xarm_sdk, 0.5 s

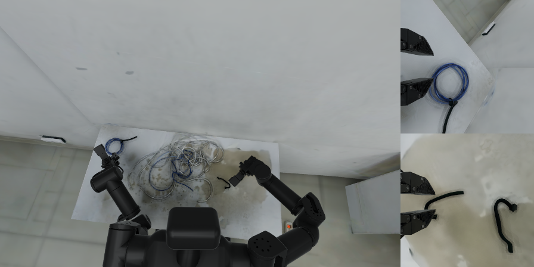R 442 -273 63, 15 -13 -98, 66 75 1, 27. L 430 538 99, 47 44 -76, 67 -74 -1, 42. Camera 69 -16 1363, 41 2 -91, 10 -100 2
right.set_servo_cartesian([441.7, -273.5, 62.9, 179.6, 11.5, 138.3])
right.set_gripper_position(216)
left.set_servo_cartesian([430.3, 537.5, 98.5, -178.9, -40.2, 41.6])
left.set_gripper_position(331)

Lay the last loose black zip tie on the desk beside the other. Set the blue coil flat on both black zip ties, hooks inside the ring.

right.set_servo_cartesian([450.2, -298.6, 61.7, 180.3, 19.5, 153.7])
right.set_gripper_position(217)
left.set_servo_cartesian([439.9, 549.7, 77.9, -179.9, -38.0, 50.7])
left.set_gripper_position(327)
